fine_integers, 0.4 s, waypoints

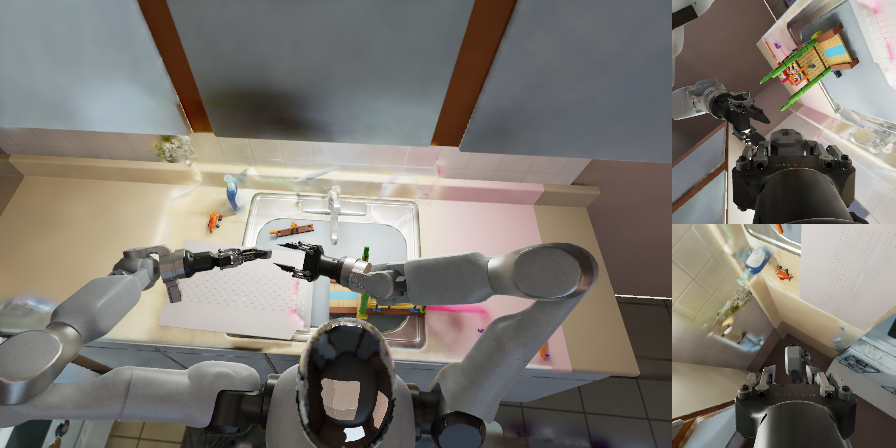R 352 179 331, 30 92 -25, -84 13 -53, 46. L 361 227 314, 31 -94 -15, 56 31 -77, 48. Camera -95 11 1228, 52 3 -85, 6 -100 1
35192,17884,33107,-14681,11203,4716,4563,36114,22749,31399,3624,19704,-15092,4805

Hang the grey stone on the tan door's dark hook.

34820,18761,33129,-15066,10504,4613,4508,36117,22655,31632,3643,19655,-15125,438
